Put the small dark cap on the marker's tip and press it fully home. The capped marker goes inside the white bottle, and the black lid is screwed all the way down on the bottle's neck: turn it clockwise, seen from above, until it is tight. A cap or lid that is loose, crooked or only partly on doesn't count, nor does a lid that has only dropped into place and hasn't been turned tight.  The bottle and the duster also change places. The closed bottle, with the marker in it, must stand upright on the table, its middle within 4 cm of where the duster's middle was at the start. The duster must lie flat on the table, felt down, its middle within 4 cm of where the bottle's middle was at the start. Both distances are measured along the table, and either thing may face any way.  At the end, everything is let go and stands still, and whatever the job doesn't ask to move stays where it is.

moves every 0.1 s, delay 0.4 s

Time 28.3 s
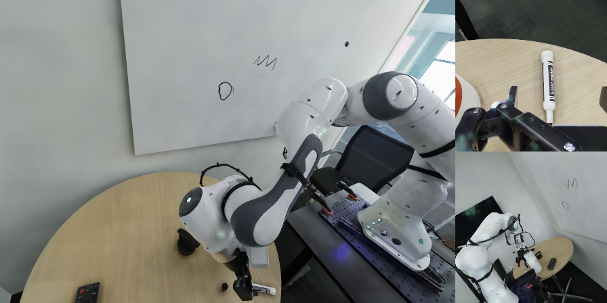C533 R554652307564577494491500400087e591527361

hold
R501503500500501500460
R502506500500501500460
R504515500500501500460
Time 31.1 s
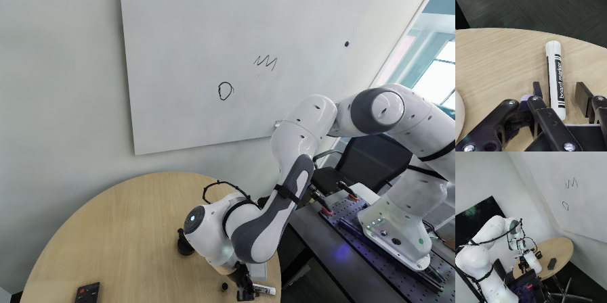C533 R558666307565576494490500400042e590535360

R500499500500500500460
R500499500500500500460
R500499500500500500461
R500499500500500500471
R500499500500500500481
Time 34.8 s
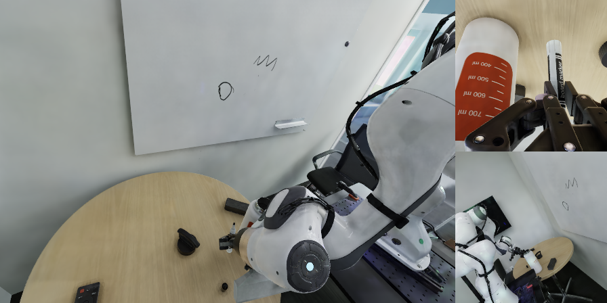C533 R530641332490576564402502482017e609501321

R495521498504506501490
R498513497502505501490
R500508497502505501490
R502504497502504501490
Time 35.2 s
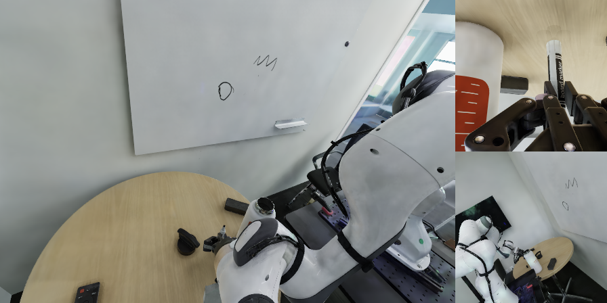C533 R525651335496566575400501494017e603517315

R503503497502504500490
R504503497502504500490
R505503497502504500490
R504504497501503500490
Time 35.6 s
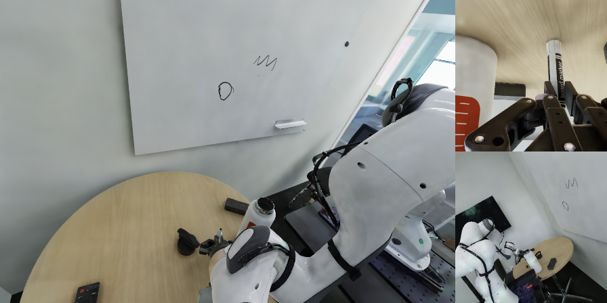C533 R523654335496565576400500495017e601521314

R502503498
R501503499
R501503500
R501503500
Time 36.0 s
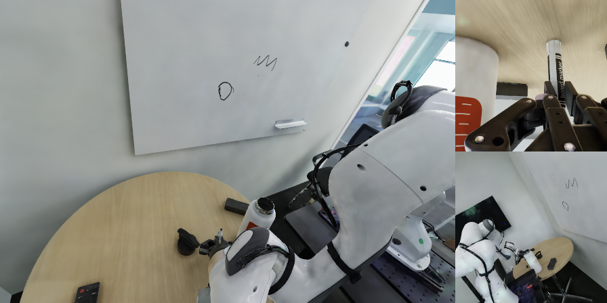C533 R524654334498564576400500497017e601522314

R501503500
R501503500
R501503500499500500523
R501503500499500500523
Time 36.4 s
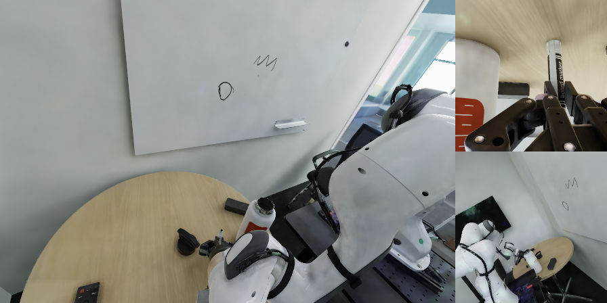C533 R524654334499564577400500498017e601523313

R501503500499500500523
R499501500499500500515
R497498499499500501505
R496496498
R497496499
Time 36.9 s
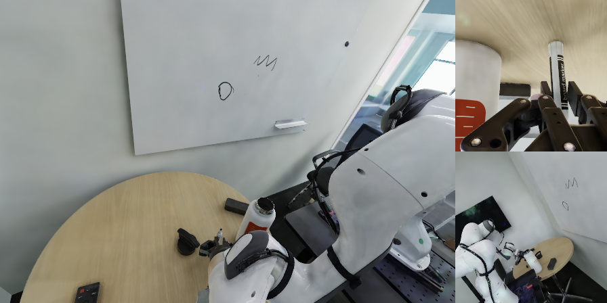C533 R525655335500564577400500499034e601523313

R498497500
R500497501
R500498501
R501498501
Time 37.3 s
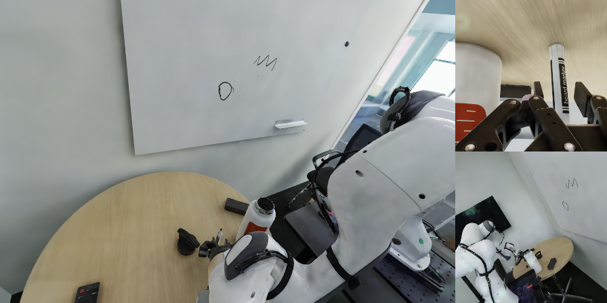C533 R524655334499564577400500499040e601524313

R501498500
R501495497
R502493494
R503487487499500499500
R505482480497500499500
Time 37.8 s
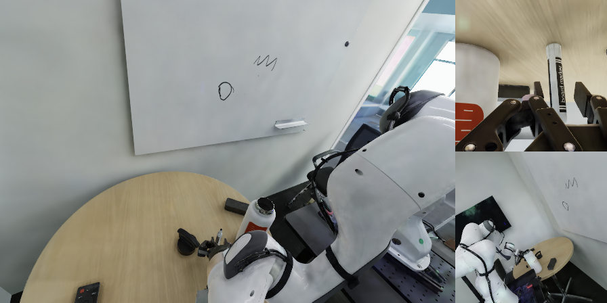C533 R524655334499564576400499499040e601524313

R509482471490503499500
R513483466483506498500
R518492462472510499500
R520500462463512500500
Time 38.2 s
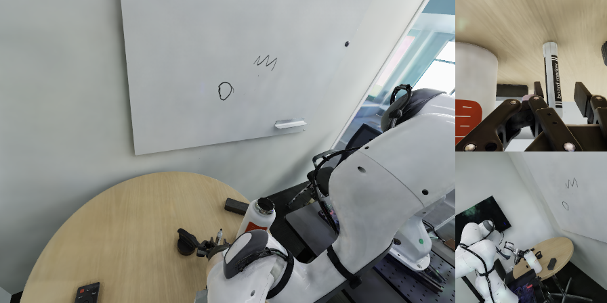C533 R523653332498566575400498499040e601522313

R522505463457514502500
R524507465455514504500
R525507468458513505500
R526506470463511505500
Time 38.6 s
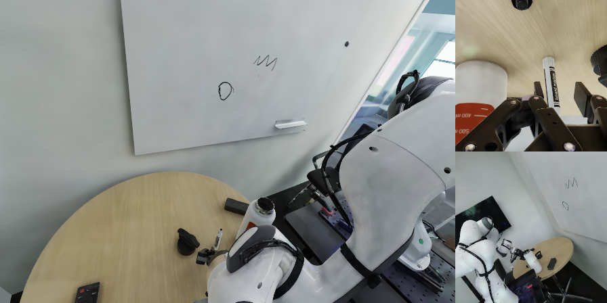C533 R525651319502581558400497509040e602515318

R525504476473508504500
R522503481481505503500
R518501488489501501500
R514500492494499500500
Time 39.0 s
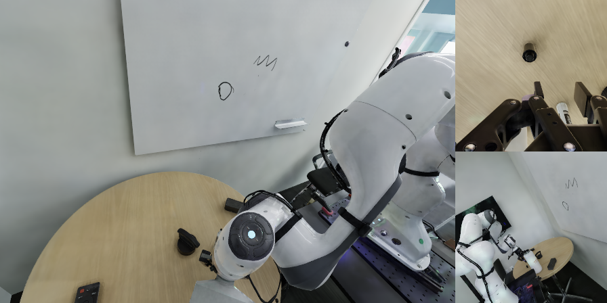C533 R527653309502599517403498526040e601506331

R511499496497498499500
R509499498
R508500499
R508500499
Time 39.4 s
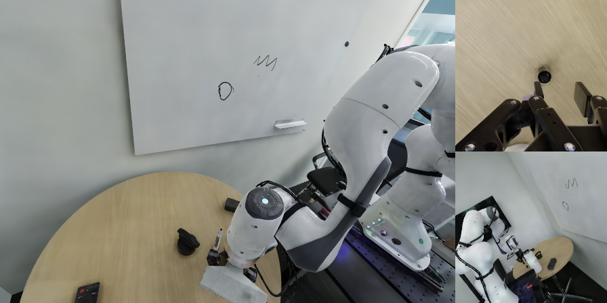C533 R530654305499600501405498531040e601503338

R507501500
R505500500
R502500500
hold
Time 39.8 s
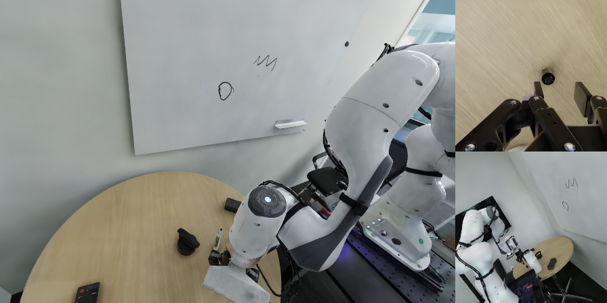C533 R531654304499600500405499531040e601503339

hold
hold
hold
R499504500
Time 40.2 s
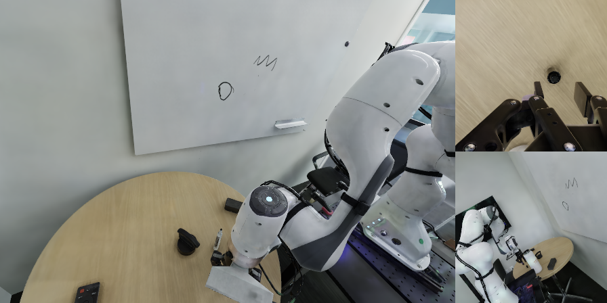C533 R533654304500600499404500529040e601503339

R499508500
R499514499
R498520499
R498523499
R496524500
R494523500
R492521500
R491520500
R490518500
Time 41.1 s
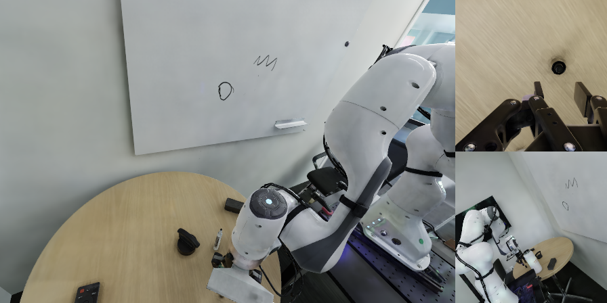C533 R534657304501600499404501529040e601504339

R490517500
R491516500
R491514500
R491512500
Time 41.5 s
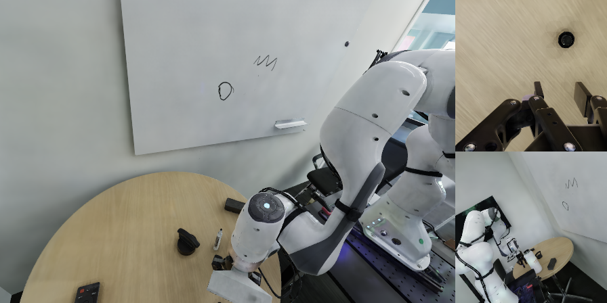C533 R535660304501600498405502530040e599506339

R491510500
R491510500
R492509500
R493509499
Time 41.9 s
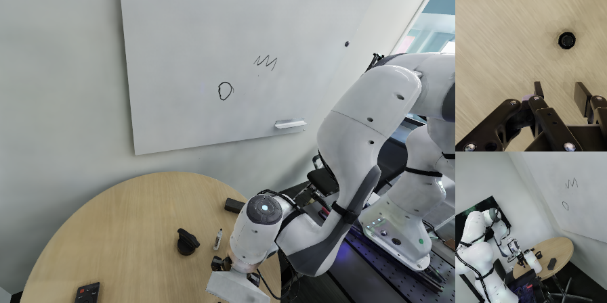C533 R534662304501600498405502530040e599508339

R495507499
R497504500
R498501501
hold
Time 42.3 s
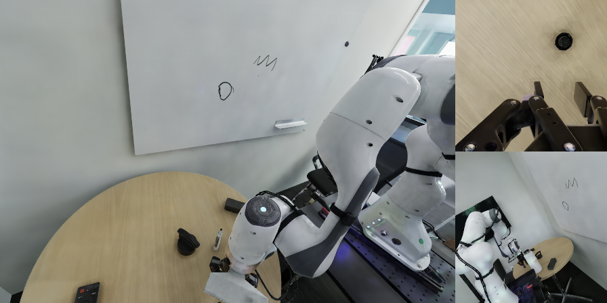C533 R533664304500600499404500529040e598509337

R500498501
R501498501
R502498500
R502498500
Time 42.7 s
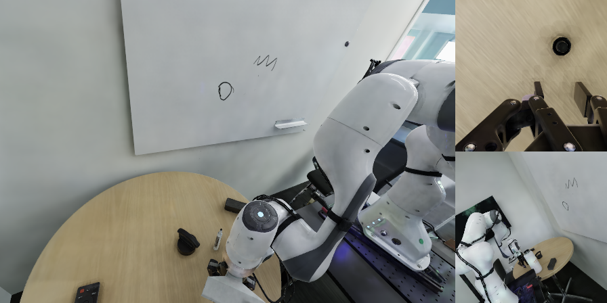C533 R532665304500600499404500529040e597511337

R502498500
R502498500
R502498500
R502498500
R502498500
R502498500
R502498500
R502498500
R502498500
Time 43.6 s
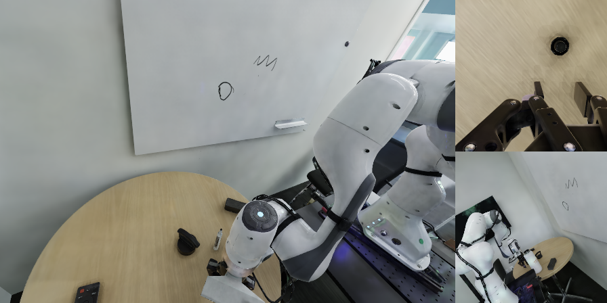C533 R532665304500600500404500529040e597511337

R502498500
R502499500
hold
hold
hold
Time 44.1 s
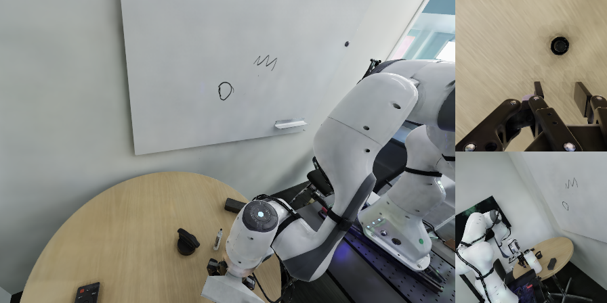C533 R532665304500600500404500530040e598510337

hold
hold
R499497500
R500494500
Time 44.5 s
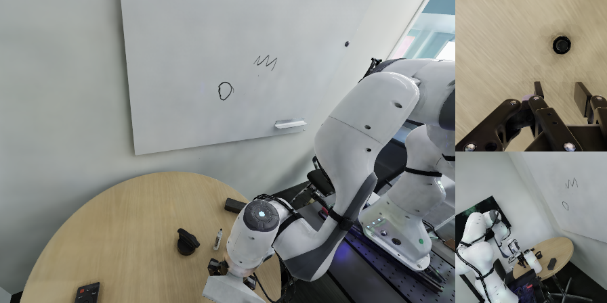C533 R532664304500600499405500530040e598510337

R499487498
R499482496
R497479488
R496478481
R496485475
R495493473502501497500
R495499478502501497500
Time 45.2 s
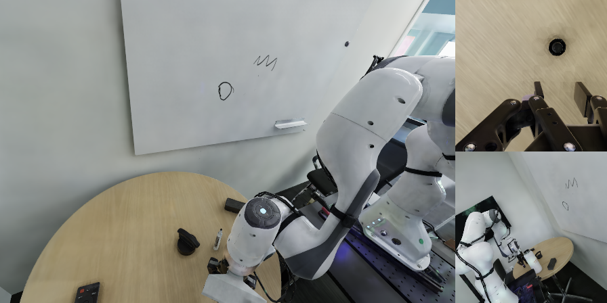C533 R531661302498600498404499529040e599508337

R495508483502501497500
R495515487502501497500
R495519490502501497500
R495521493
